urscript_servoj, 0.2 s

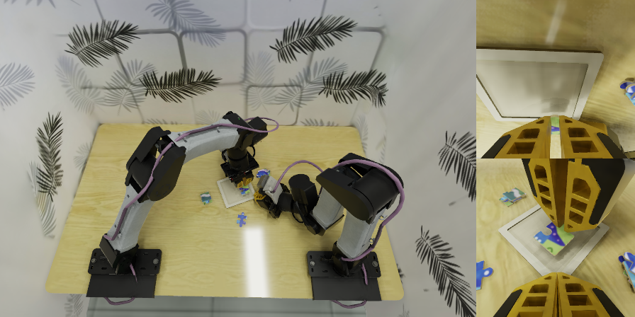R joints 36 105 8 66 -25 -15, 206 -72 15, 37 80 -48, 91 -42 0, 0. L joints -48 129 100 -66 16 -73, 241 -23 36, -27 -12 -96, 44 -90 -1, 7. Camera -123 -16 866, 48 1 -88, 1 -100 0
servoj([0.6275, 1.8390, 0.1372, 1.1469, -0.4444, -0.2589]) # right
rq_move(255) # right
servoj([-0.8324, 2.2570, 1.7519, -1.1593, 0.2806, -1.2699]) # left
rq_move(237) # left

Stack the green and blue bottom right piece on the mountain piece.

servoj([0.6287, 1.8415, 0.1245, 1.0743, -0.4289, -0.2644]) # right
servoj([-0.8300, 2.2573, 1.7473, -1.1587, 0.2837, -1.2666]) # left
rq_move(248) # left
